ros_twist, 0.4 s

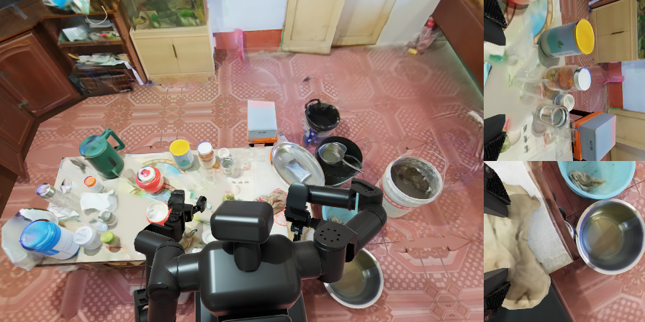R 192 -278 31, -11 -23 -97, -88 47 -1, 64. L 368 211 223, 80 -16 -58, -19 -98 1, 82. Camera -123 16 1335, 50 -3 -87, -10 -100 -2

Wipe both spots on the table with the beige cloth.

right_twist: {linear: {x: 0.001, y: 0.001, z: -0.016}, angular: {x: 0.00, y: 0.00, z: 0.00}}
right_gripper: {position: 0.063}
left_twist: {linear: {x: 0.000, y: 0.000, z: 0.000}, angular: {x: 0.00, y: 0.00, z: 0.00}}
left_gripper: {position: 0.082}
